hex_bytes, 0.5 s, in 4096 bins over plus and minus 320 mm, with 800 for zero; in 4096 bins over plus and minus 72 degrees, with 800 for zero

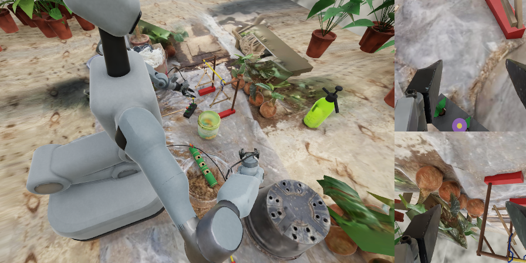R 288 837 498, 25 60 76, -96 24 12, 59. L -24 931 1057, 77 61 21, 20 8 -98, 55. Camera 1149, 0 80 60, 100 0 0

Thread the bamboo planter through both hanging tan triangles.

8008008008008008006866BEB5976672F80392445A
